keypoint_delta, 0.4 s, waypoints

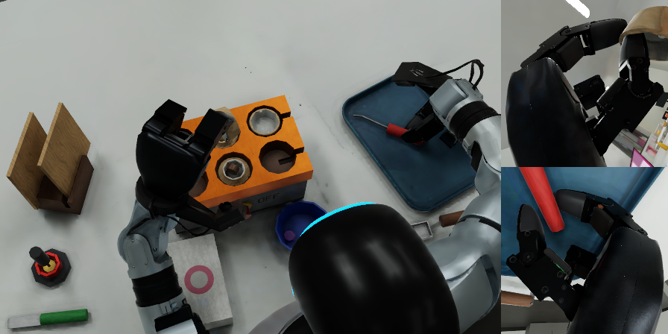R 272 933 504, -50 79 -36, 38 57 73, 24, tips 12 70 131, 13 97 130, -36 41 63. L -35 684 396, 49 11 87, -31 95 5, 2, tips 7 -85 125, 7 -89 125, -41 -45 60. Camera 950, 0 90 43, 100 0 0

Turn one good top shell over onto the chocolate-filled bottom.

R500500500496493492504505508t500499500i500500500 L500500500501496500498505500t500500500i500499500
